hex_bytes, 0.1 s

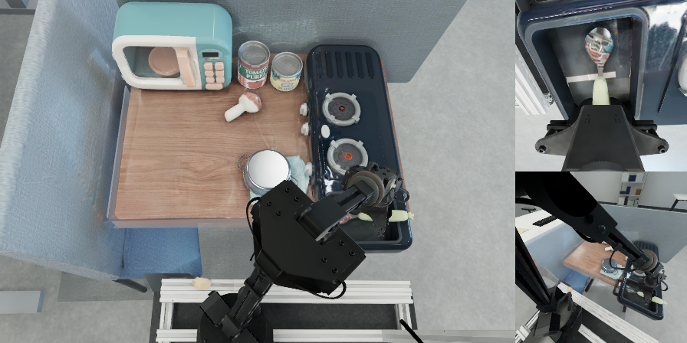R 267 678 199, 33 94 -5, 10 2 99, 21. Camera 732, 5 92 38, 100 -5 0

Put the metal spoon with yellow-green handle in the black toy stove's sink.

800800800800800800FFF
